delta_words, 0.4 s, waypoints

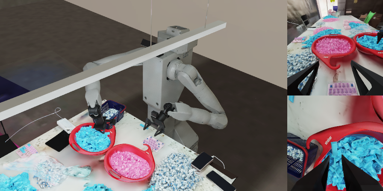R -274 1217 1351, 18 97 15, -15 18 -97, 32. L 41 1156 1275, -62 36 -70, -74 3 67, 89. Base. Head 0 55. Camera 1344, 0 56 83, 100 0 0

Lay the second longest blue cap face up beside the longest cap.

R left 5 down 9 near 2 tipaway 7 ccw 3 tipright 9 close 1 L right 0
